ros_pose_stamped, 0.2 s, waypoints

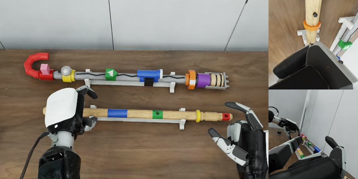R 415 -183 193, 51 84 20, 79 -55 27, 56, tips -10 118 183, -8 193 178, -16 124 109, -30 128 112, -51 130 118. L 484 112 86, 25 -56 -79, 96 5 27, 46, tips 50 127 170, 46 192 165, 39 129 100, 54 130 101, 76 130 103. Camera 150 8 844, 46 0 -89, 1 -100 0
right_pose: {position: {x: 0.4151, y: -0.1833, z: 0.1934}, orientation: {x: -0.501, y: -0.383, z: -0.722, w: 0.284}}
right_gripper: {position: 0.0564}
right_thumb: {thumb_x: -0.0103, thumb_y: 0.1175, thumb_z: 0.1828}
right_index: {index_x: -0.0078, index_y: 0.1926, index_z: 0.1783}
right_middle: {middle_x: -0.0163, middle_y: 0.1235, middle_z: 0.1086}
right_ring: {ring_x: -0.0298, ring_y: 0.1281, ring_z: 0.1120}
right_little: {little_x: -0.0510, little_y: 0.1297, little_z: 0.1180}
left_pose: {position: {x: 0.4844, y: 0.1124, z: 0.0855}, orientation: {x: 0.681, y: 0.656, z: -0.108, w: 0.305}}
left_gripper: {position: 0.0458}
left_thumb: {thumb_x: 0.0500, thumb_y: 0.1272, thumb_z: 0.1695}
left_index: {index_x: 0.0460, index_y: 0.1920, index_z: 0.1645}
left_middle: {middle_x: 0.0394, middle_y: 0.1287, middle_z: 0.1004}
left_ring: {ring_x: 0.0542, ring_y: 0.1304, ring_z: 0.1011}
left_little: {little_x: 0.0761, little_y: 0.1303, little_z: 0.1030}

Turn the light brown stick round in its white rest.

right_pose: {position: {x: 0.4142, y: -0.1812, z: 0.1926}, orientation: {x: -0.501, y: -0.381, z: -0.722, w: 0.289}}
right_gripper: {position: 0.0541}
left_pose: {position: {x: 0.4870, y: 0.1013, z: 0.0802}, orientation: {x: 0.702, y: 0.665, z: -0.088, w: 0.239}}
left_gripper: {position: 0.0441}
left_thumb: {thumb_x: 0.0500, thumb_y: 0.1271, thumb_z: 0.1695}
